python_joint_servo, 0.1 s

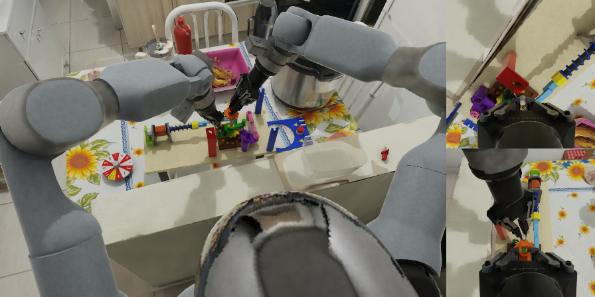R joints -127 -56 79 74 68 -16 -64, 557 -117 315, 0 51 -86, 100 -3 -1, 19. L joints 122 86 -69 -80 45 -43 -6, 555 -70 252, 17 -24 -96, 79 61 -1, 11. Camera 4 48 1019, 51 -13 -85, -25 -97 0
right.servo_j([-2.212, -0.983, 1.378, 1.296, 1.183, -0.275, -1.118])
right.gripper.move(0.019)
left.servo_j([2.133, 1.504, -1.201, -1.394, 0.793, -0.745, -0.108])
left.gripper.move(0.011)

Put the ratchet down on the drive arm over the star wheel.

right.gripper.move(0.000)
left.servo_j([2.098, 1.522, -1.189, -1.447, 0.540, -0.708, 0.103])
left.gripper.move(0.000)
